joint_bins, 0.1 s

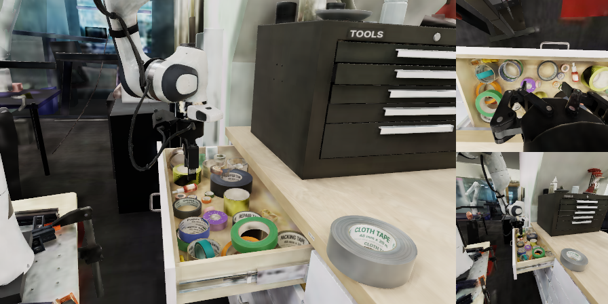R joints 17 19 9 -139 -5 157 43, 433 222 -12, -1 0 -100, 21 98 0, 87. Camera 172 -532 355, 42 83 -35, 90 -44 5

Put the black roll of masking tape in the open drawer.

128 128 128 128 128 128 128 255
